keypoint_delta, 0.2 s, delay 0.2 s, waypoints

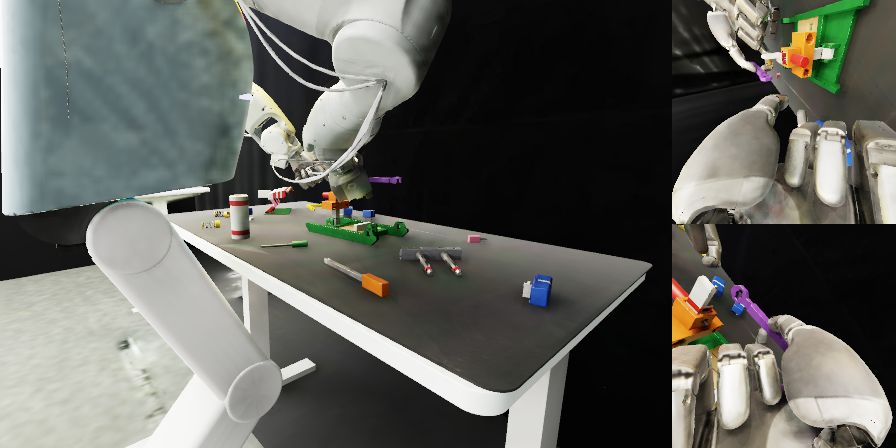R 71 60 910, 22 0 98, -6 -100 2, 9, tips -32 -87 197, -29 -100 196, -18 -75 101, 2 -78 93, 20 -85 82. L -13 77 1025, 48 48 -73, 35 66 66, 23, tips -45 84 194, -44 115 195, -21 77 100, 0 79 94, 18 86 83. Camera 200, 0 19 98, 100 0 0

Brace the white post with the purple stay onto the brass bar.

R491499504502492499505509498r500500500 L500499500502504502499498496t501501500i501499499
